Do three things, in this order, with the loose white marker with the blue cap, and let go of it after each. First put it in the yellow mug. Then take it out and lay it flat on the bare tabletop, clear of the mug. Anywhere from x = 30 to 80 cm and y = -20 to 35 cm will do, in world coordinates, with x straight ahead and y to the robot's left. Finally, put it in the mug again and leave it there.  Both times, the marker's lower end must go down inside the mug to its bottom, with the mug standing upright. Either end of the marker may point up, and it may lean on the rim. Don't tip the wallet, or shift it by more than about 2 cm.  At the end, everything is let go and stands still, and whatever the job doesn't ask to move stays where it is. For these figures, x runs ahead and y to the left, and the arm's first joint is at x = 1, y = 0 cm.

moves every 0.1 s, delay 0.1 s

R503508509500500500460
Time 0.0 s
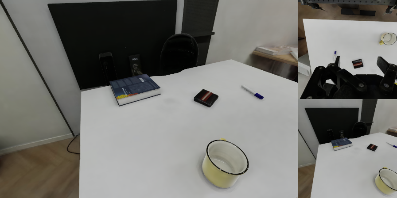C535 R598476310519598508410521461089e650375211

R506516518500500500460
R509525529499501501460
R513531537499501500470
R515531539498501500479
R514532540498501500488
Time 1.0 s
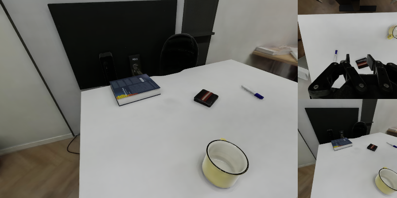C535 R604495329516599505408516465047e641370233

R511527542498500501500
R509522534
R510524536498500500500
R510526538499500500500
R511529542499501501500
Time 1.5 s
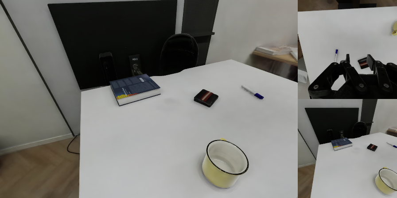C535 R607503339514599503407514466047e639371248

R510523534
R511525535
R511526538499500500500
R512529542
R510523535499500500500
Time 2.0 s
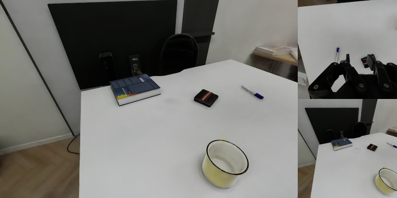C535 R610512350512599502406512469047e637374262

R511526536499500500500
R511527538499500501500
R512530542499500501500
R510524534
R511527535499499501500
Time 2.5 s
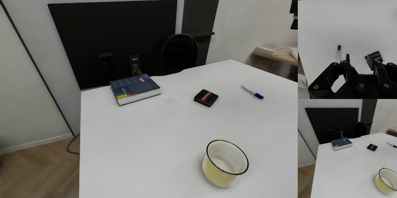C535 R614522361510599500405510471047e636380276

R511528537499500501500
R512531541498500501500
R510525534
R510527535
R510529536499500501500
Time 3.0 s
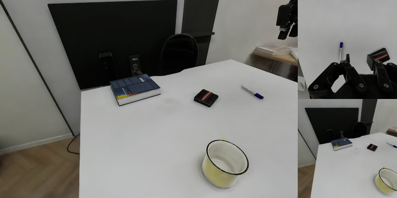C535 R617531371509600498404508472047e637388287

R511531540499501502500
R509525533
R509528534498501502500
R509530535498501502500
R509533538498501502500
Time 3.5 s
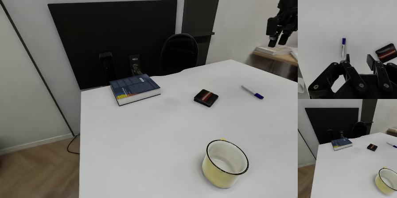C535 R621540382508600497404507474047e637397297

R508527530497501502500
R508529530497501502500
R508531531497502502500
R509534534496502503500
R508528527497501502500
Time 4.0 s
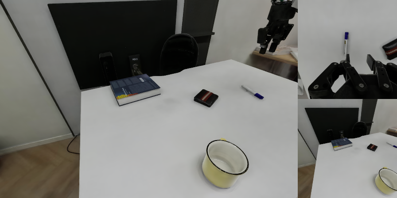C535 R624550392506600496403505476047e639408306

R508531528497501502500
R508533528496501502500
R508537531496502503500
R506530526497501503500
R507534525497501503500
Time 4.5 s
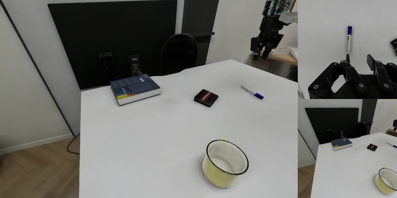C535 R627561401505600494403503478047e640422313

R506537524497501503500
R505538524497502503500
R504532520497501503500
R503530516498501502500
R502526513
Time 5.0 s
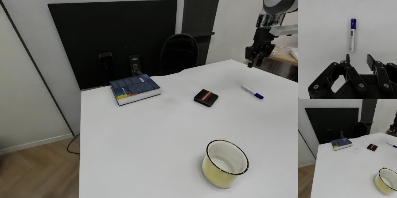C535 R630572407504600493402502480047e641435317

R501523511
R501521509
R501518507
R501513505
R501511504
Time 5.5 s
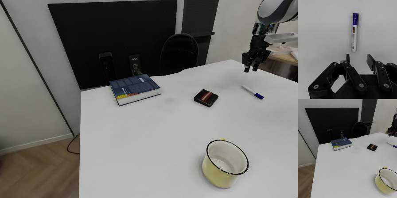C535 R630579410503600493402502480047e641444319

R500510502498499502500
R500511501498499502500
R500512501498500502500
R500510500
R500508500
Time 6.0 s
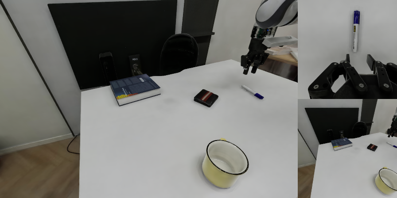C535 R630583411503600493402502480047e641447319

R500505500
R500503500
hold
hold
hold
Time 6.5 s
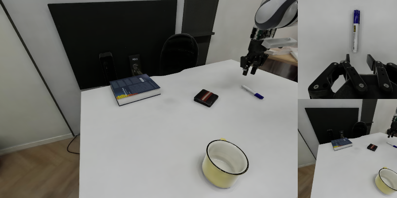C535 R630583411502600492402501480047e641449319

hold
hold
hold
hold
hold
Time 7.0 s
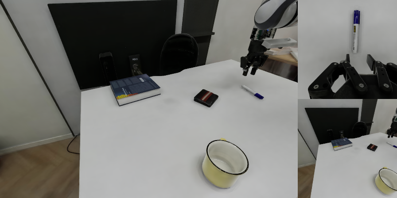C535 R631584411502600491402500480047e641451319

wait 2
R500508499
R500518497
R500529496
R500534497
R500533499
R500529502
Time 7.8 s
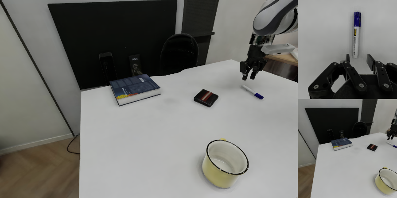C535 R631592408501599489402499480047e641456319

R499523504
R498518506
R498515506
R498512506
R498511505
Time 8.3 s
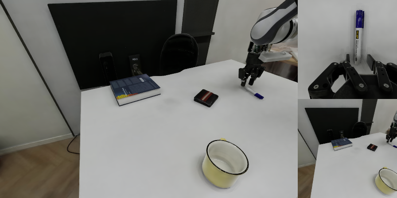C535 R631599407501599489402499481047e641463318

R497511504
R497512504
R497509504
R497506504
R497504504
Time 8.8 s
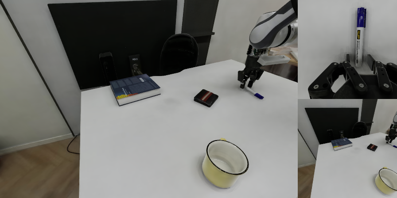C535 R631602407501599490402499481047e641467318

R497502504
R497501503
R498501502501500499460
R498501502501500499460
R499501502501500499460
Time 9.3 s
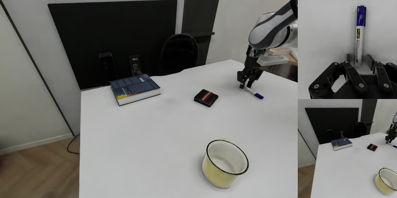C535 R631602408501600490402499480035e641468317

R501501501501500499465
R502501501501500499475
R503501501500501499484
R503501501500501499486
R502501500500501499486
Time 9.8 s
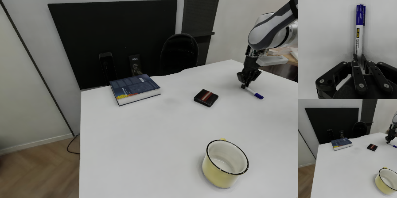C535 R631602408501600491402500480015e641467317

R501501499500500500486
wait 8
R499487498
R497474497
R488456490500495503490
R479438483500491505490
R466431471500485508490
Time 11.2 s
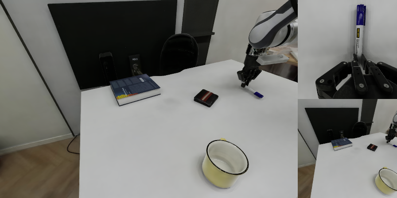C535 R629598409501600494402499478015e641461318

R471443470499486507490
R466446461499482509490
R467455459500481509490
R465459457500479510490
R466462458501480510490
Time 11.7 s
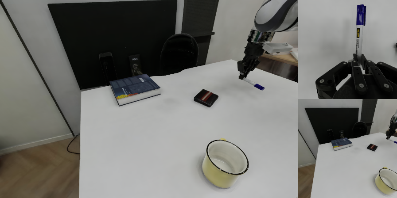C535 R615583401491599494408489461015e642442318

R467464459501479509490
R467465460502479509490
R468467461503479509490
R468468461503479509490
R469470460503478508490
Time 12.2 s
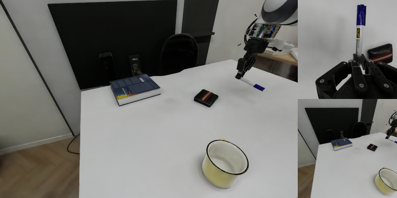C535 R602577389479598493420479443015e646431316

R471471461504479508490
R471472461504479508490
R471472461504478508490
R472473462504479508490
R472474462505478508490
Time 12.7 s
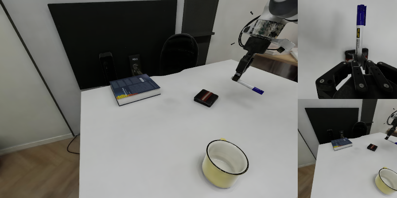C535 R589572376470595490437472428015e650426315

R473475461505478509490
R475476463505479508490
R475476462506479509490
R475476462506478509490
R477477464506479508490
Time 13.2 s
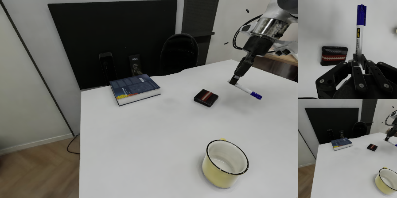C535 R578569362462591485457468415015e655424314

R477478464506479509490
R476478463506478509490
R478480465506479509490
R477481464506479510490
R477481463506479511490
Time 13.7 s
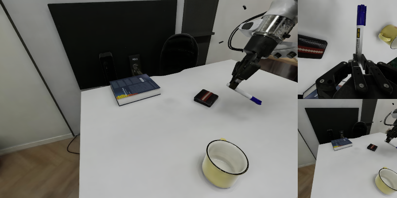C535 R569565348456587479480467408015e659424313

R478482467506480511490
R478482466507480511490
R478482465507479512490
R480483468507481511490
R480483467506480512490
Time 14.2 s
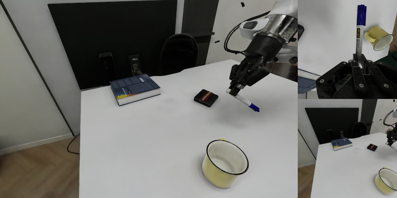C535 R561562333451582471504469405015e663427313

R480483465507478512490
R483483470506480511490
R484483467506479511490
R484483464506478512490
R488484469506480510490
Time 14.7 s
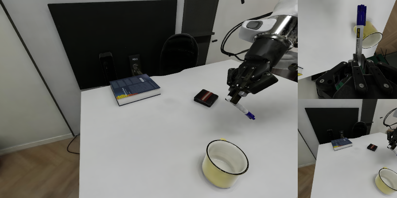C535 R553560320448577464527474407015e665431314

R488484467506479511490
R488484464506477512490
R490485471505480510490
R490485469506479511490
R489486466506477513490
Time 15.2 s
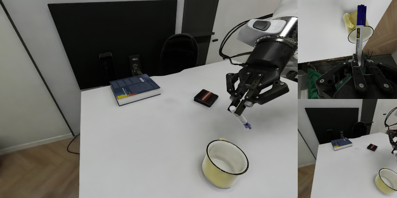C535 R548558306448572455548481414015e667436315

R493487474506481511490
R490487471506480511490
R489488470506480511490
R490488472506481510490
R488490475506484509490
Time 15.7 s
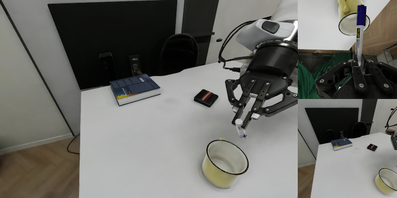C535 R543556293449567446566490426015e666441316

R488492480505487507490
R488492483505488505490
R489493487506490504490
R491493491506491504490
R494494497506492503490
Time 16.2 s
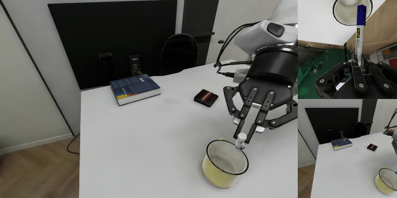C535 R539555285451565442573494432015e664444317

R494494500506494503490
R494494501506494503490
R492494500506495503490
R491494500506495503490
R491494500506495502490
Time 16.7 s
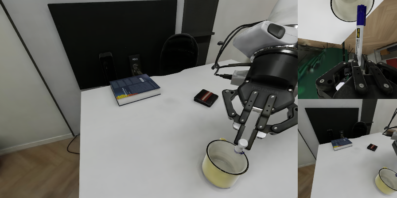C535 R537555282451564441575495434015e662445317

R492494502506496502490
R494495505506496502490
R496495507506497502490
R497495508506497502490
R497495509505497502490
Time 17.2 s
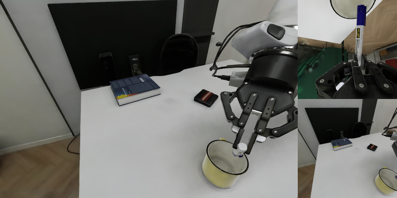C535 R536555281452564440575496434015e661445317

R497495508505497502490
R498495507505497501490
R499496505503498500490
R501498503
R503499501
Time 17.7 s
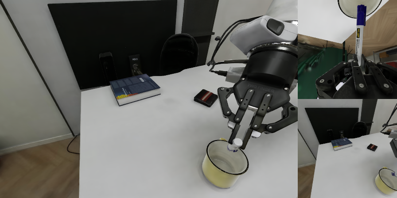C535 R534554283451565442577500436015e660445317

R504500501
R504500500
R504500499
R503500498
R502500498
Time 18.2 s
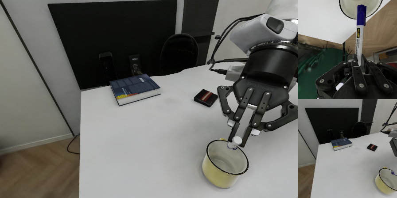C535 R535554283452566442577500436015e660444317

R501500498
R501499498
R500499498
hold
hold
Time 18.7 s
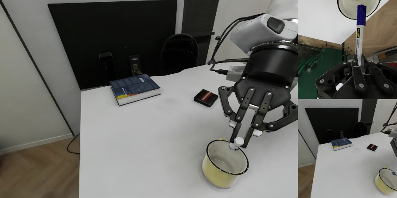C535 R536554283453566442577499436015e660444317

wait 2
R500511502499500502490
R501521503497500503490
R502535505494500506490
R501547507491500509490
R497541505491501510490
R494538503491502510490e509557496
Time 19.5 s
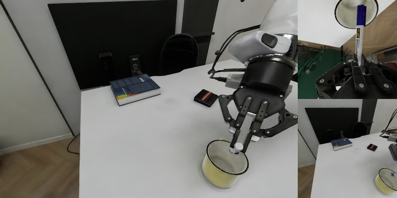C535 R539563285453565440578497437015e661450317

R492534500491502510490e504551495
R492529499493501509490
R492526499495500507490
R492520498496500506490e491521499
R493517496497500505490e489514500
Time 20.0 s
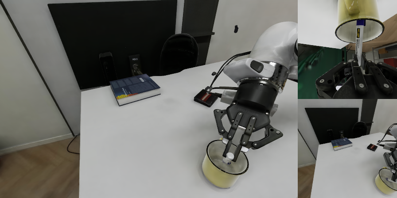C535 R538572286448558437577498436015e662461317

R494514496498499504490
R495512496499499503490
R496510496499500503490
R497509496499500503490
R498509496498500503490e495506500
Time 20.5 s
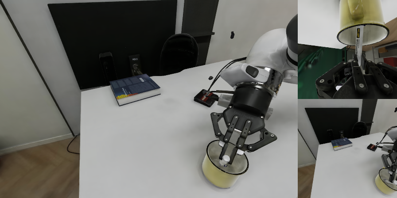C535 R537574286449557436577498436015e660462317

R498509496498500503490
R498508497499500503532
R498505498500500502532
R498502500500500502531
R499499501500501501523
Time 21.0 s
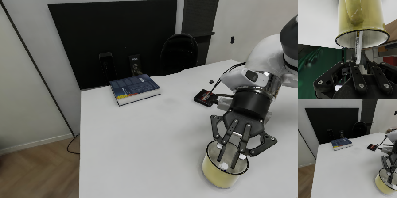C535 R537576285448555435577499437032e659462317

R506492509500501500514e501486501
R512485517500501500505e507478501
R516482521
R520480521
R517481513
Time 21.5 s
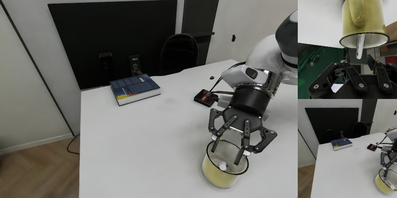C535 R539574291446555437576500435046e660461317

R513484505
R509487498
R507488495
R506489495
R506489496
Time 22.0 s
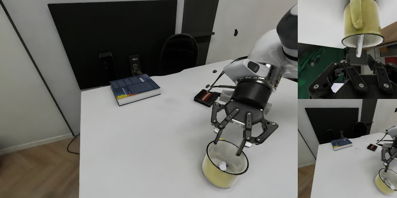C535 R541573292446555437576500435046e662458317

R506490498
R506492499
R504495500
R502498500
hold
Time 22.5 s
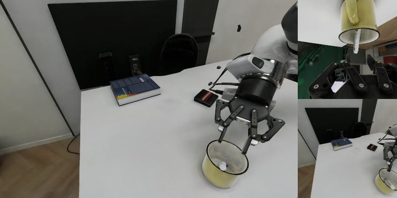C535 R543570292447555436577500436046e663456317

R498501499
R498502500
R498502500
R498502501
R498502501
R498502501
R498502501
R498502501
R498502501
R498502501
R498502500
R498502500
R498502500
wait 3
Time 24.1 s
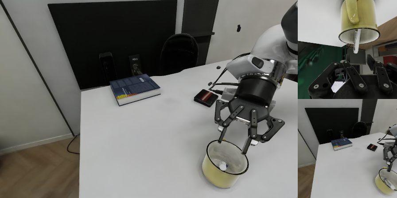C535 R542570292447555436577500436046e662456317

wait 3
R498504496503500498500
R495507493505501496500
R492512489509502493500
R492514485511502491500
R498511487510500491500
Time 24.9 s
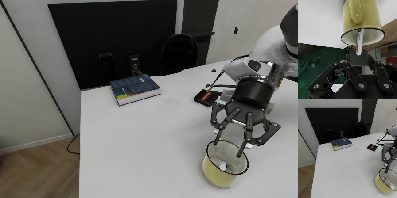C535 R539573290446558439575499434046e659456318

R502509490510499492500
R505506494509499494500
R507506496508499495500
R507505496507499495500
R508503497506499496500
